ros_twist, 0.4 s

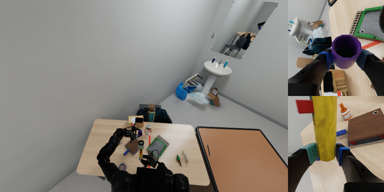R 215 60 133, 40 87 -28, 72 -49 -49, 30. L 381 80 249, 28 -83 -48, -71 15 -68, 39. Camera -75 47 1195, 70 1 -72, 4 -100 2

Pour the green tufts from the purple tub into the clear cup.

right_twist: {linear: {x: 0.000, y: 0.001, z: 0.001}, angular: {x: 0.00, y: 0.00, z: 0.00}}
right_gripper: {position: 0.000}
left_twist: {linear: {x: -0.055, y: -0.032, z: 0.039}, angular: {x: 0.04, y: -0.13, z: -0.16}}
left_gripper: {position: 0.000}
